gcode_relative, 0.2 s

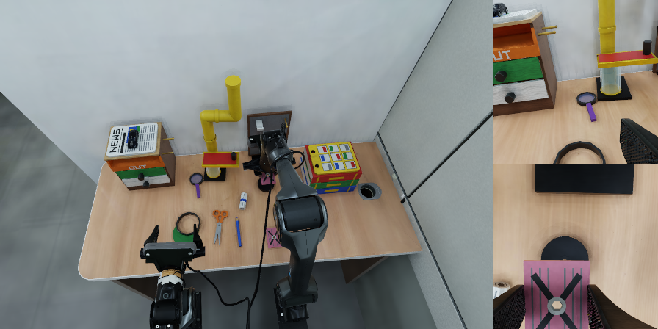R 381 -121 110, 19 1 -98, 5 -100 0, 47. L 181 159 160, 97 3 -24, -1 -99 -12, 99. Camera -118 -34 916, 55 -2 -83, -7 -100 -2

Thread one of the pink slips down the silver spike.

T1 G91 G1 X6.9 Y0.7 Z0.8 A0.0 B0.0 C0.0 S42.1
